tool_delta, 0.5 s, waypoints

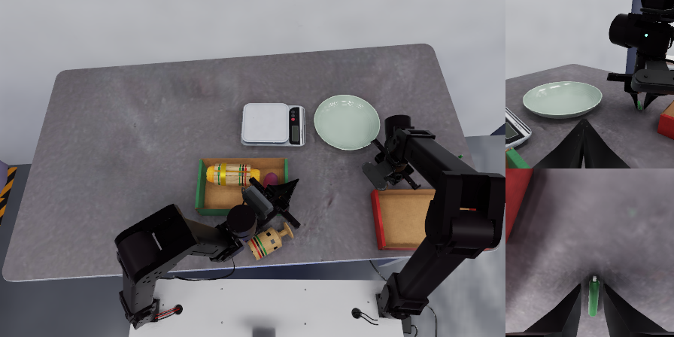R 361 862 367, 23 96 13, -50 0 87, 17. L 68 747 289, 74 -1 67, 67 0 -74, 0. Camera 878, -5 91 41, 100 5 0

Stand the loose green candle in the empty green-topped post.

R500500502500500500501 L500500500500500500500
